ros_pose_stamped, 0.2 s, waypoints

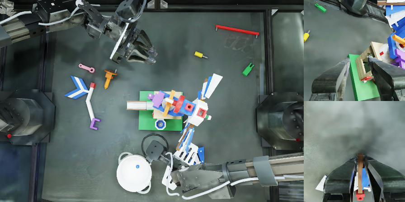R -140 -90 16, 1 -1 -100, 86 -51 1, 7. L 178 6 172, -38 -85 -36, -85 18 49, 28. Camera 2 -4 694, 9 2 -100, 1 -100 -2
right_pose: {position: {x: -0.1399, y: -0.0895, z: 0.0164}, orientation: {x: 0.869, y: 0.494, z: 0.003, w: 0.006}}
right_gripper: {position: 0.0075}
left_pose: {position: {x: 0.1782, y: 0.0056, z: 0.1722}, orientation: {x: 0.620, y: -0.544, z: 0.165, w: 0.540}}
left_gripper: {position: 0.0276}

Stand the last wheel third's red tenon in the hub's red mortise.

right_pose: {position: {x: -0.1412, y: -0.0856, z: 0.0439}, orientation: {x: 0.869, y: 0.494, z: 0.006, w: -0.008}}
right_gripper: {position: 0.0000}
left_pose: {position: {x: 0.1781, y: 0.0056, z: 0.1722}, orientation: {x: 0.620, y: -0.544, z: 0.164, w: 0.540}}
left_gripper: {position: 0.0282}
